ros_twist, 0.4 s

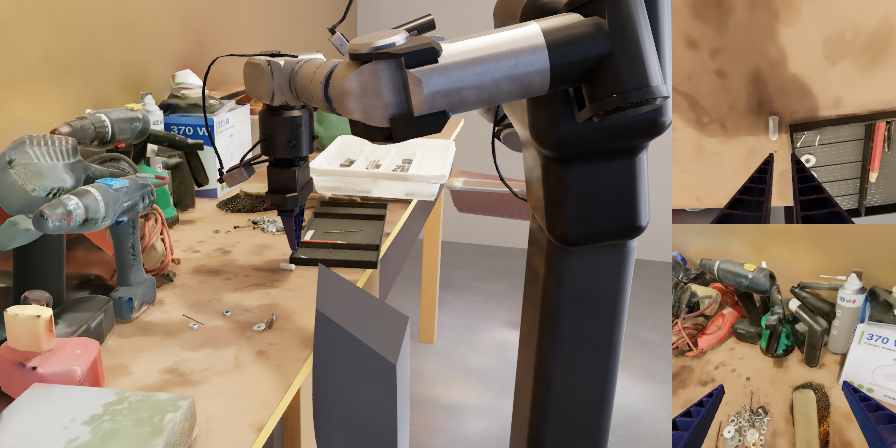R 438 -317 229, 92 26 -28, 28 -96 1, 103. L 415 -1 45, 1 -5 -100, -17 -98 4, 18. Camera 289 1148 459, 5 -95 -31, -100 -5 0

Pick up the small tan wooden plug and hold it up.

right_twist: {linear: {x: 0.000, y: 0.000, z: 0.000}, angular: {x: 0.00, y: 0.00, z: 0.00}}
right_gripper: {position: 0.103}
left_twist: {linear: {x: 0.006, y: 0.014, z: -0.017}, angular: {x: 0.08, y: 0.01, z: -0.07}}
left_gripper: {position: 0.018}
